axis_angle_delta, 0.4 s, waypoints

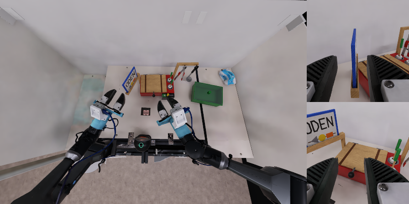R 254 -79 228, 87 41 -28, 43 -90 1, 35. L 296 172 221, 91 -42 -1, -42 -91 -1, 40. Camera 115 -16 691, 28 -1 -96, 2 -100 1

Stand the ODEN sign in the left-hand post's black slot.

right position: 0.0 0.0 0.0; rotation: -0.51 -0.43 0.75 0.1; gripper: 3.5
left position: -0.6 0.3 -0.5; rotation: -0.33 0.93 0.16 1.3; gripper: 4.0
